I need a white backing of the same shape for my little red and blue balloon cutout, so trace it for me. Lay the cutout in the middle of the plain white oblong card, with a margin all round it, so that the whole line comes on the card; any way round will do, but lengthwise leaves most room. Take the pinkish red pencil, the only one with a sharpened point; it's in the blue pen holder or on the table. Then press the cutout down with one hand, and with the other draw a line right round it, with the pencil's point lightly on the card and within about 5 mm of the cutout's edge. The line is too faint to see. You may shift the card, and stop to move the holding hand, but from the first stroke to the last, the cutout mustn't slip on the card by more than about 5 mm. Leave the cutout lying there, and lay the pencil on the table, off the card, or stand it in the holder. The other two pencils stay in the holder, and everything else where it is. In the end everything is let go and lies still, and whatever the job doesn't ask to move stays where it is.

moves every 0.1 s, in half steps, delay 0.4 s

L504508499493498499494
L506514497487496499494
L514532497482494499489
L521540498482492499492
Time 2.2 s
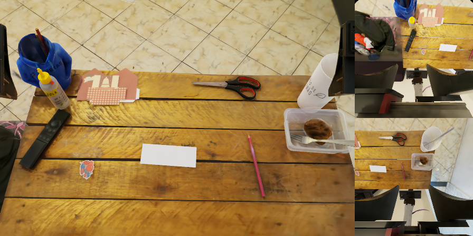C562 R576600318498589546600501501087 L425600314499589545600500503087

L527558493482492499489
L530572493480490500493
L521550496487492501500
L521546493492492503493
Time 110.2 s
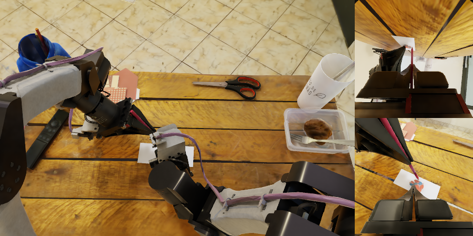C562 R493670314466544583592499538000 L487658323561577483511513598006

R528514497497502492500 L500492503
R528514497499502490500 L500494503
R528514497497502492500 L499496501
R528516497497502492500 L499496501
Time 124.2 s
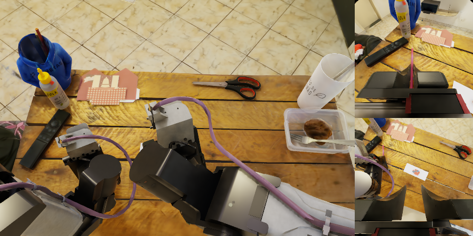C562 R498637300472563572593499536044 L446666319458525587590502543006

L521514501493516496495
L518510501494512497495
L511506500497508497495
L506504500
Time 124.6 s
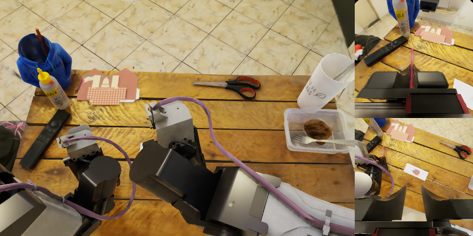C562 R498637300472563572593499536044 L447667319462526589592502539006

hold
hold
L499498501500500500521
L497498500500498500521
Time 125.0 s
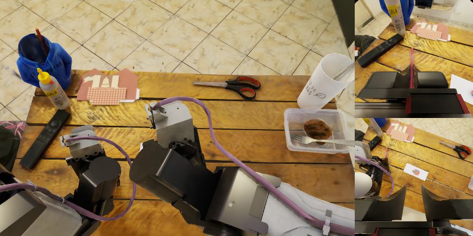C562 R498637300473563573593499536044 L450669319467529590594501534006

L497498500501498501516
hold
hold
hold
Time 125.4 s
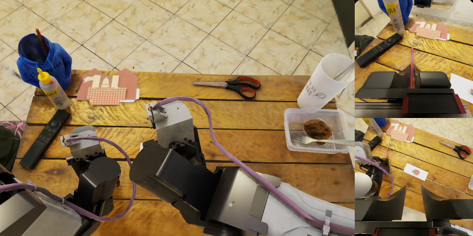C562 R498636300473563573593499536044 L450669319468529590594501533025

L497466497493498499500
L499432493487498496500
L511394500496498484500
L527380510504498473500
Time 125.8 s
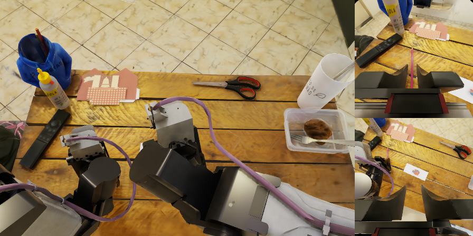C562 R498636300473563573593499536044 L450669319468529590594501533026

L530388507501498473507
L533400501498498473507
L534412500498498473510
L535424498497498472507
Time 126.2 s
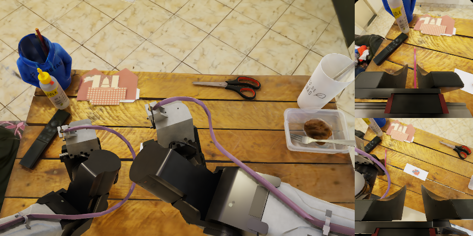C562 R498636300473563573593499536044 L447659314465540585593512533026

L531440500496498473510
L528452503496498473507
L524466507500500477500
L518474510504498482500
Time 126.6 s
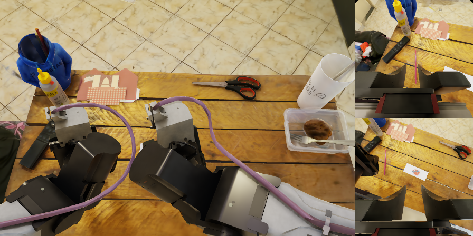C562 R498636300473563573593499536044 L449648312465549580593512534038

L513480507503498486500
L510480507504498487500
L509478508506498489500
L509478508506498489500
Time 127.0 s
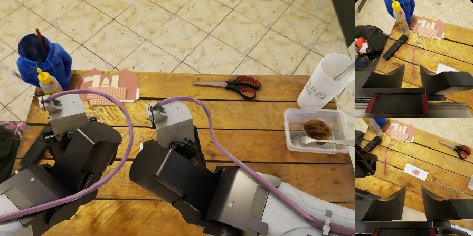C562 R498636300473563573593499536044 L451644311469554578594507533044

L506480508506498491500
L501488504503498494500
L499496501
hold
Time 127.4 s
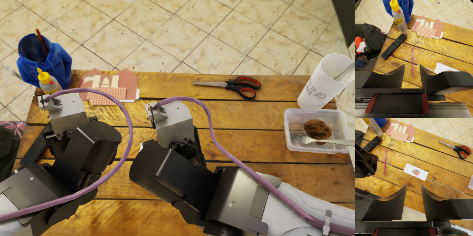C562 R498636300473563573593499536044 L452643311471555578594504533044

hold
hold
hold
hold
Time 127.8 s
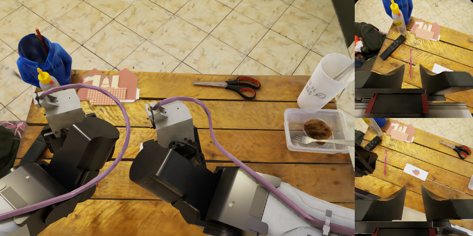C562 R498636300473563573593499536044 L453642312471555579594501533044

hold
hold
hold
hold
